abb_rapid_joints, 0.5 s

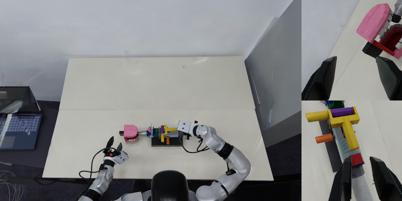R joints -72 -68 47 -16 47 54 40, 326 -90 170, 37 52 -77, 92 -29 25, 24. L joints 46 83 20 -37 -18 3 17, 273 229 150, 94 -21 -26, -33 -51 -79, 54. Camera -9 57 1138, 45 0 -89, -2 -100 -1
T_ROB_R: MoveAbsJ [-71.8,-68.1,46.6,-16.1,47.5,54.0,39.6], vmax, fine, tool0;
T_ROB_R: g_MoveTo 23.7;
T_ROB_L: MoveAbsJ [46.5,83.2,20.1,-37.5,-17.7,3.5,17.0], vmax, fine, tool0;
T_ROB_L: g_MoveTo 54.1;

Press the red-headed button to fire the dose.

T_ROB_R: MoveAbsJ [-69.8,-68.0,46.1,-18.4,48.1,55.2,35.3], vmax, fine, tool0;
T_ROB_R: g_MoveTo 23.4;
T_ROB_L: g_MoveTo 55.1;
